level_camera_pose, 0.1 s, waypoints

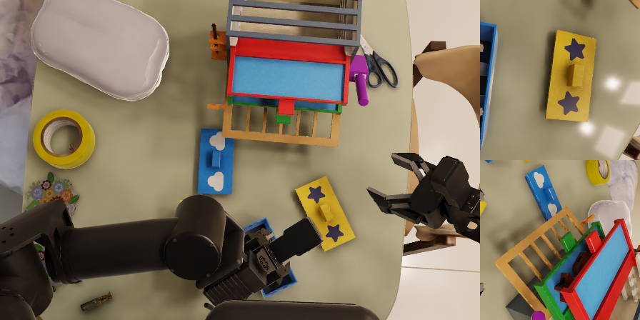R 251 966 191, -66 57 49, 60 1 80, 68. L 62 1045 68, 32 91 25, 52 6 -85, 47. Camera 1168, 0 97 22, 100 0 0
R563741298434557549560501580068 L515761267532591525552506415047

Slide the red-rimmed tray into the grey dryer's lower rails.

R563741298434557549561501580068 L516757277534584542567510426052
